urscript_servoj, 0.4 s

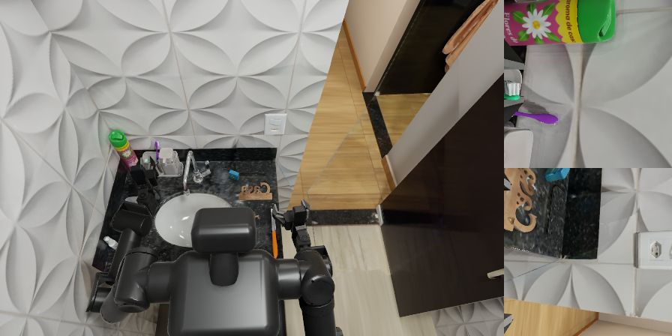R joints 44 -8 -6 -147 -8 27 6, 358 -228 106, 95 15 -28, 16 -99 2, 107. L joints 9 30 2 -123 36 26 29, 529 354 155, 97 20 -15, 20 -98 1, 28. Camera -154 -47 1223, 51 -3 -86, -3 -100 2
servoj([0.7690, -0.1464, -0.0974, -2.5669, -0.1393, 0.4742, 0.1019]) # right
rq_move(0) # right
servoj([0.1564, 0.5319, 0.0389, -2.1456, 0.6354, 0.4567, 0.5047]) # left
rq_move(189) # left

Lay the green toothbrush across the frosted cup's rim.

servoj([0.1559, 0.5345, 0.0403, -2.1003, 0.6228, 0.4213, 0.4752]) # left
rq_move(192) # left
